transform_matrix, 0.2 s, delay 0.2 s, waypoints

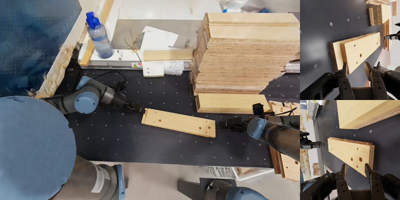R 310 -332 89, 14 82 -55, -8 -54 -84, 42. L 372 72 81, -13 -80 -59, -21 -56 80, 40. Camera 78 4 742, 48 4 -87, 5 -100 -1
right matrix: 0.987 -0.075 0.142 0.310 -0.160 -0.544 0.824 -0.332 0.015 -0.836 -0.549 0.089; gripper: 0.042
left matrix: 0.969 -0.212 -0.131 0.372 -0.229 -0.556 -0.799 0.072 0.097 0.804 -0.587 0.081; gripper: 0.040

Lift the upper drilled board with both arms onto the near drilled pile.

right matrix: 0.987 -0.075 0.140 0.309 -0.158 -0.544 0.824 -0.331 0.014 -0.836 -0.549 0.085
left matrix: 0.983 -0.124 -0.138 0.372 -0.183 -0.533 -0.826 0.073 0.029 0.837 -0.546 0.082
